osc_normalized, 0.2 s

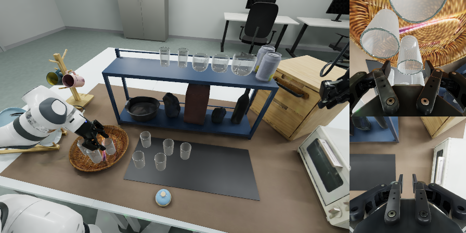R 438 -373 404, 26 2 -97, 5 -100 0, 22. L 361 432 88, 14 -46 -88, 96 28 0, 69. Camera -36 26 700, 72 13 -68, 19 -98 2

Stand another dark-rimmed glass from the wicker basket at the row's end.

[0.000, 0.000, 0.000, 0.000, 0.000, 0.000, 0.50, -0.003, -0.001, -0.008, 0.000, 0.000, 0.000, -0.57]
